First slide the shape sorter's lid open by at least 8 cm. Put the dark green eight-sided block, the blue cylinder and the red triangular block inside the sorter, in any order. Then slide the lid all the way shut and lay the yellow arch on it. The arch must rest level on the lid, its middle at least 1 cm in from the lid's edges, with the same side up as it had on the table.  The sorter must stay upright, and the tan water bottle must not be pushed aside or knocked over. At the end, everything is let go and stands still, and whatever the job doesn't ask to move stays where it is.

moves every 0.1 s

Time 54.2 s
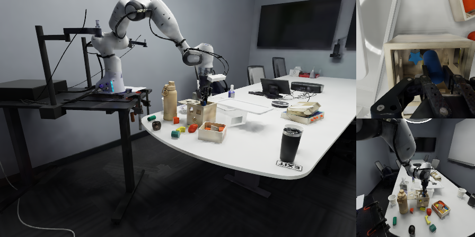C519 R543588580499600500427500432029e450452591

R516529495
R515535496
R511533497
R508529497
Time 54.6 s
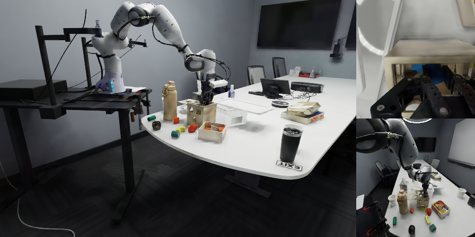C519 R546597580499600501427500431029e454459590

R505521497
R504514496
R501507497
R498502498
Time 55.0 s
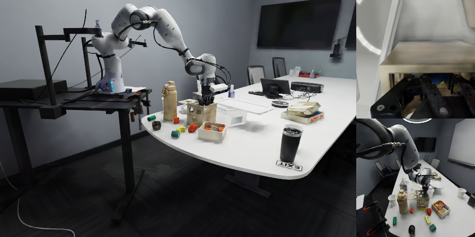C519 R546602580499600501427500431029e456463590

R498500498499500499514
R498499498499500499506
R498499498499500499506
R497499499
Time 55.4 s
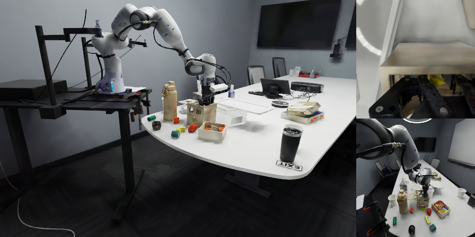C519 R547602579500600501427500431034e456463590

R497500499
R496500500
R496500500
R496500500
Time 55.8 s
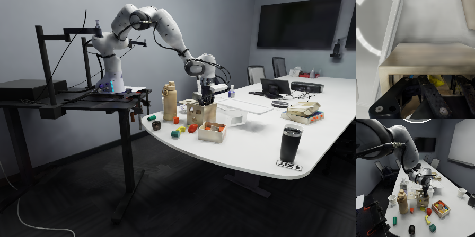C519 R547602579500600500428500430034e456463590

R497499500
R498498500
R492487502
R487476504
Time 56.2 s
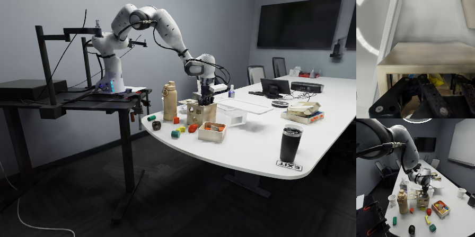C519 R546602579500600500428500431034e456463590

R486463507
R487452509
R489441510500504501500
R489435509501507501500
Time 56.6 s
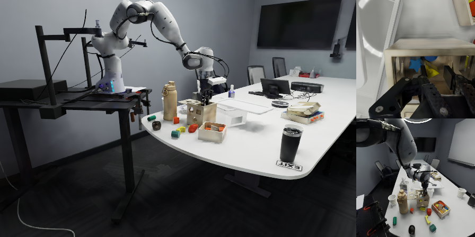C519 R545590580502600499427501432034e451453591

R482443497501513502500
R475453484502516503500
R473467478502516503500
R468483474502517503535
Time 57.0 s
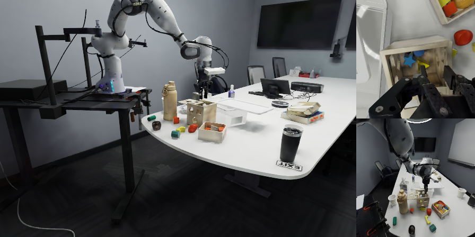C519 R540578574502600498418500443036e445444592

R466494474503519502535
R465500474503519502533
R466503472502520501524
R468504471501521500514
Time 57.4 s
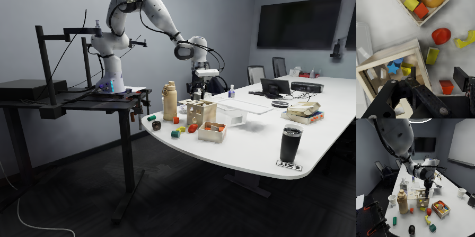C519 R530579564499600499409499459067e440442590

R473504475501519499505
R473504475501520499500
R473505474501520499500
R475504476501519499500
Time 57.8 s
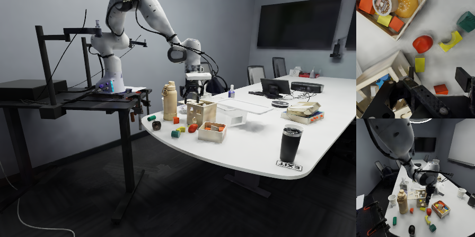C519 R521582555499600499402499478069e438441587

R475505475502519499500
R475506474502520499500
R477506475501519499500
R477509474501519499500
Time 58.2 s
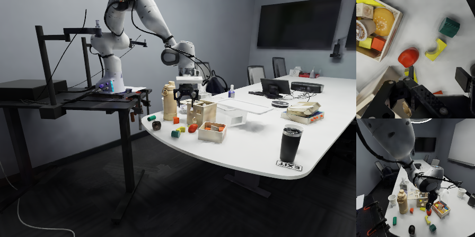C519 R512585545499600499400499497069e435441585

R477513474501519499500
R478516474501519499500
R480524475502518499500
R483530476502518499500
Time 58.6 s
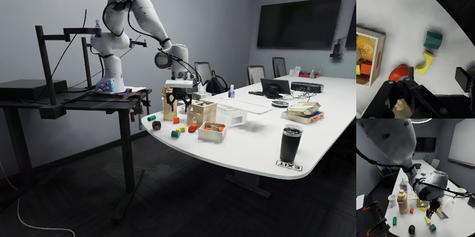C519 R503589537499600499401499516069e434442582

R486534478502517499500
R492529483502513499500
R500529489501509498500
R507528492501507498500
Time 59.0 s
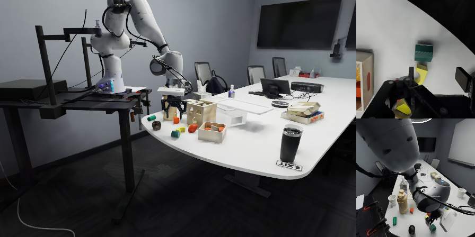C519 R497598532499600499404499528069e435447578

R510527495501505499500
R510525495501504499500
R511522495501503499500
R510519495
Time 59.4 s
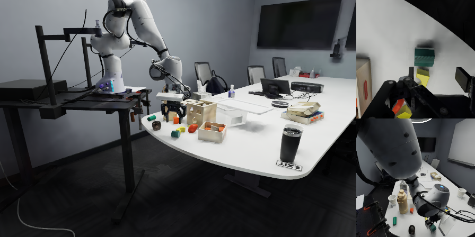C519 R496604532499600500405499531069e436451576

R510516495500503499500
R510515496
R510514496
R510514496500502500500
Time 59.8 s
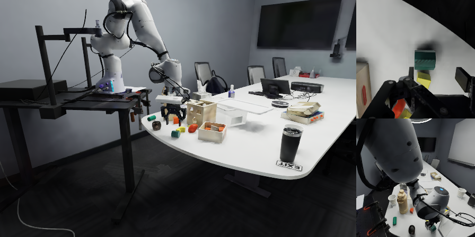C519 R496607531500600500406500533069e437453575

R510512496
R510509497
R511507497
R510505497
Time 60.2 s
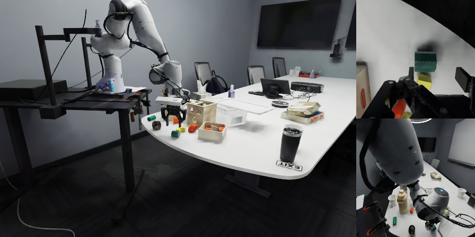C519 R496608531500600500406500534069e438455574

R510505497
R510505498
R508505499
R506504500
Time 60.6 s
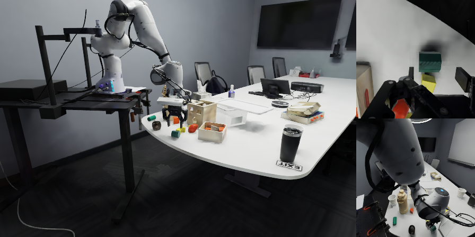C519 R498609531500600499406500534069e439456575

R502502499
hold
R498499499
R498498500
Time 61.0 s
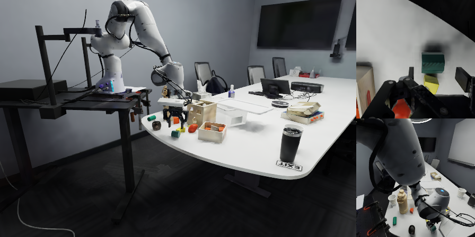C519 R499610530500600499406501535069e439457574

R498498502
R498499502
R498498502
R499498501
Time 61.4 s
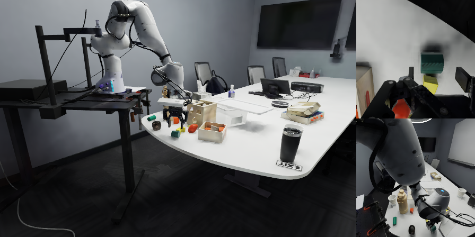C519 R499610530500600500406500535069e439457574

R499498501
R500498501
R500498501
R500498501
R500498501
R500498501
R500498501
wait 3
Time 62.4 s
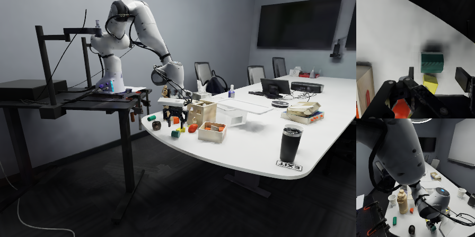C519 R499609530500600500406500534069e439457574

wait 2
R502510497
R505521494501502500500
R505528493
R506534493
R504529495
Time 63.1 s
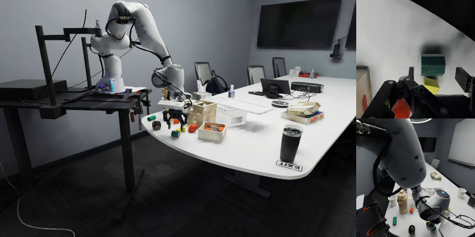C519 R499614530499600501406499535069e440459573

R502522497
R503515496499501499460
R504510494498501499460
R505508493498501498460
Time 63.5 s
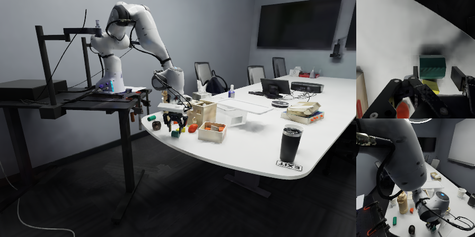C519 R498616531498600502406498535052e441462573

R505508493498501498460
R505508494498501498460
R504508494498501498460
R504508494498501499460
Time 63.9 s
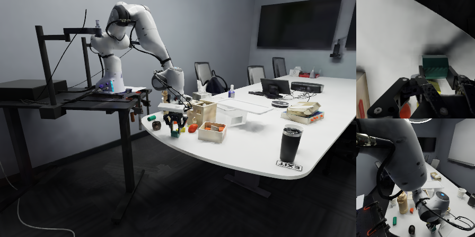C519 R499616531499600501406499535040e441462573

R502508495499501499460
R501508497
R500508498
R500508499
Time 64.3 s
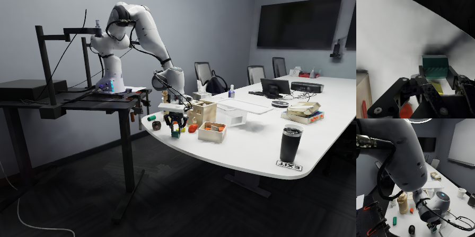C519 R499616529500600501406500535040e441462573

R500508500
R496492505
R493476511
R498456518500497500490
R503437524500494501490
R513424533500486501490
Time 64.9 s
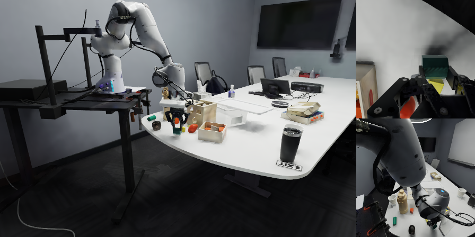C519 R503609531502600500406502533040e440457575

R518420540500479502490
R509439534500482503490
R508449537500480503490
R508456540500477504490
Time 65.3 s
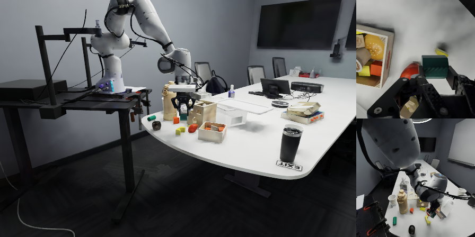C519 R511592540503600500401503516040e437446581

R511461543500474504490
R513462544500474504490
R508467537499478504490
R507469535499478503490
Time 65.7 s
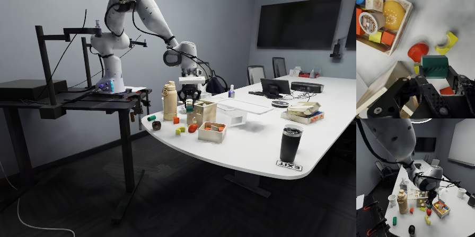C519 R519585551503600501400503494040e437442585

R508470535498477503490
R505472531498479503490
R507472533498479504490
R508471534498478504490
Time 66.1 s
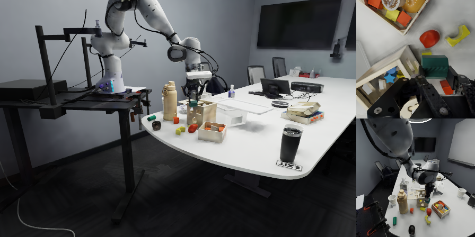C519 R525579561503600502403504474040e437440588

R507473531498480504490
R511474532498479503490
R514476533497479503490
R515478532497479503490
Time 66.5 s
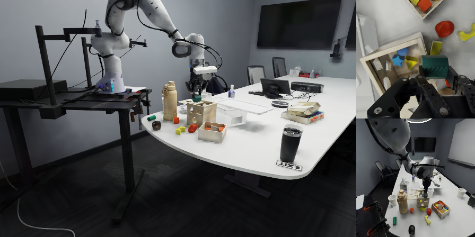C519 R531574571503600502410504457040e438439591

R516490533497479504490
R516501532497479504490
R516510530498480503490
R512511521499486503490
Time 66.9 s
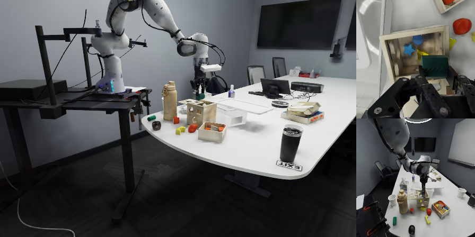C519 R537575581502600501419502441040e441440593

R506517511499490503490
R503518503499492502490
R500519499498493502490
R501518499498494502490
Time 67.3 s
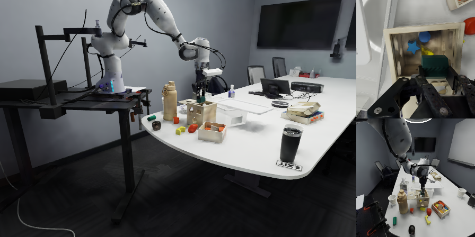C519 R538581584500600502423502436040e444444592

R501515498498495501490
R502511498498495500490
R502509498498495500490
R502507498497495500490
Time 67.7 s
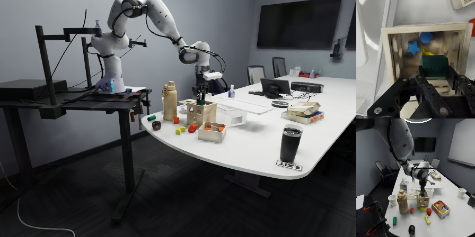C519 R538585584500600503425502434040e446447590

R502507498497496500490
R502507498497496500490
R501504498497496501490
R501501498497497501490
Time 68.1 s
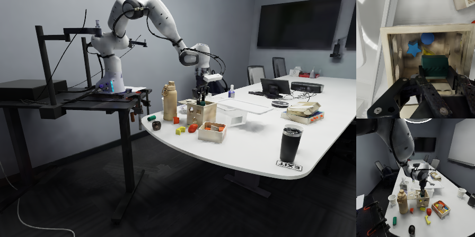C519 R538588584500600502426502433040e447449590

R501499497497497500490
R500497497497497500490
R500497497498498500490
R499497497498498501490
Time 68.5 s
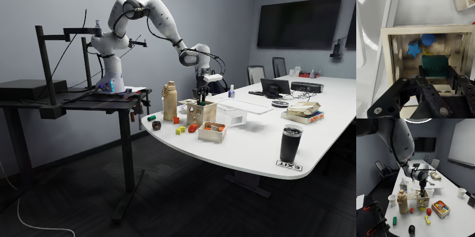C519 R539588584500600502426502432040e448449590

R499497498498498501490
R499497498
R498497499
R498497499
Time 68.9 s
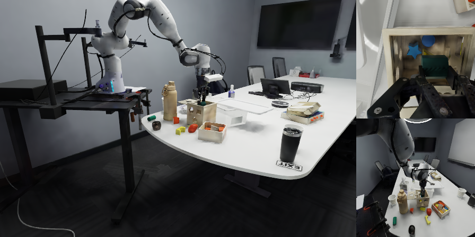C519 R539588584500600501427501431040e448449591

R497497499
R497497499
R497497499
R497498500
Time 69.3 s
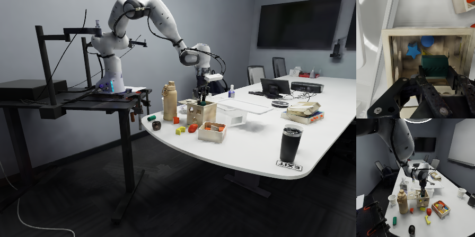C519 R539588583500600500427500431040e448449591

R498499501
R498500501
R498500502
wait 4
R508500496
R518500491
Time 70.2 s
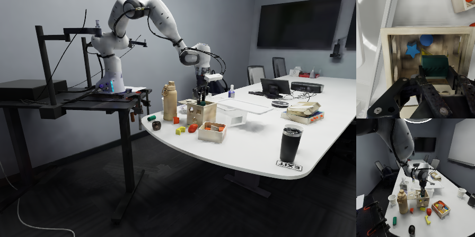C519 R539587583499600500428499431040e448449591

R525508488
R530519487
R528531490
R524539492502501499490
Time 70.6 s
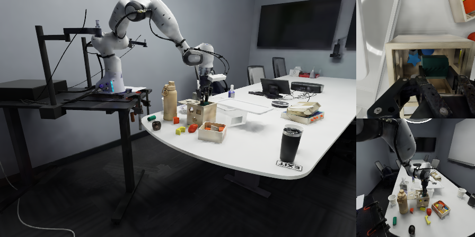C519 R544589580499600499427499431040e450452591

R519539494
R515535495
R513527496
R513521496
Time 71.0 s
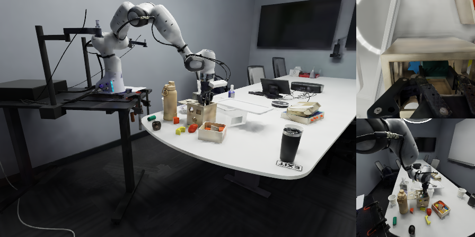C519 R545596580498600500427499432040e454459589

R510515497
R507512498
R507510498500500498514
R507509499500500498509
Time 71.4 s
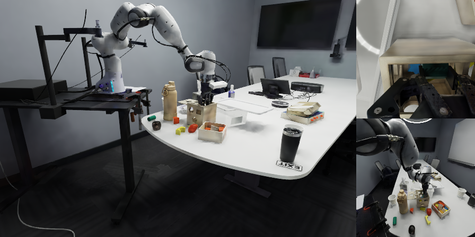C519 R545597580498600500427498432042e454460589

R507509499500500498509
R507509499
R507509498
R506509498
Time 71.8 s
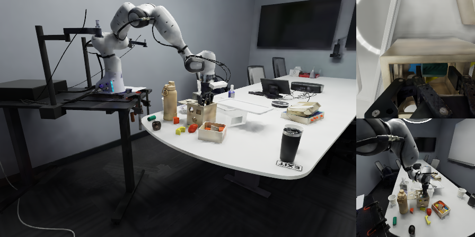C519 R545598580498600500427499432049e454460589

R506509498
R506507499
R505505499
R503502500
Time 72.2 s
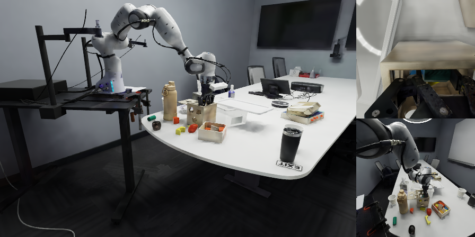C519 R546600579499600500427500432049e455462589

hold
R494489502
R488479504
R486467506
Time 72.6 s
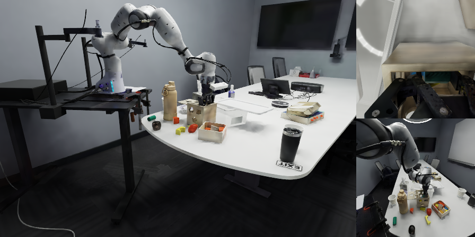C519 R547599579500600500427500431049e455461589

R483456508
R482445510501502501500
R479439511503504502500
R470437507506509504500
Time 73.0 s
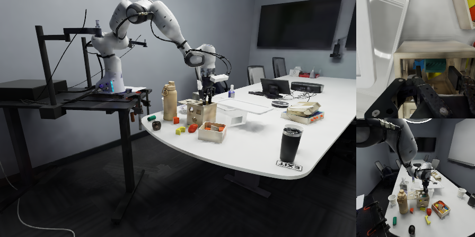C519 R548587580502600500427501432049e451453590

R461439503508512506500
R448457498510514507508
R439475496511515507508
R438490497510513506507
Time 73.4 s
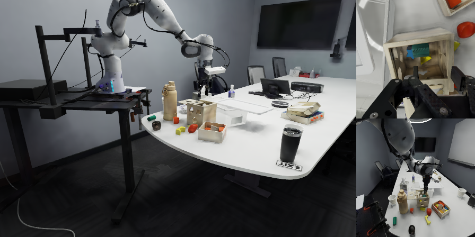C519 R539576577499600507418503443057e443444589

R437499499511513506500
R438502501511513505500
R441501503511513503500
R443503503511513502500
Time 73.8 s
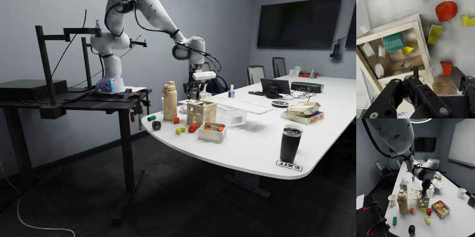C519 R524579574496598517410504457057e436441585

R444505504511513501500
R446506504511513501500
R450512507511513500500
R453516510510513500500
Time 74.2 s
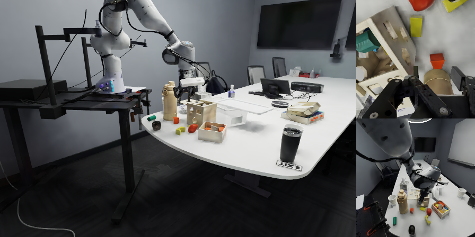C519 R510584572497596527405505471057e430441581

R457519513510513499500
R465526518510512499500
R473532521510511498500
R480533523509510498500
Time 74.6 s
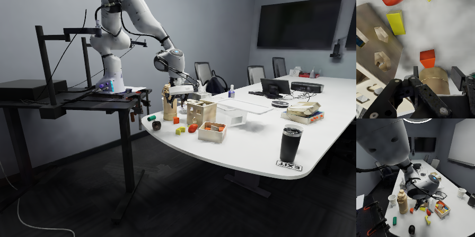C519 R500593574501594535402507484057e427443576

R487525520508507498500
R492521518506505498500
R496517515504504498500
R497515514503503499500
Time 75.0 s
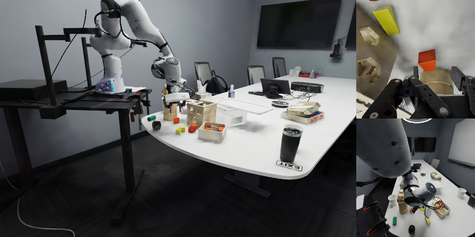C519 R498601578504592539401509490057e427448572

R497513514503502499500
R497511512503502500500
R498509511
R499507510
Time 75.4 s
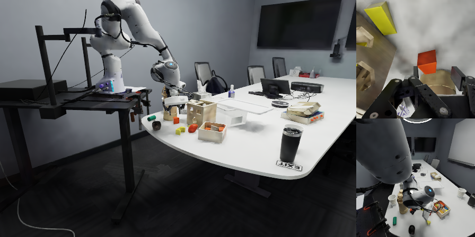C519 R497605580505591540401509491057e428452570

R500506509501502499500
R501506508
R500506508
R499503507
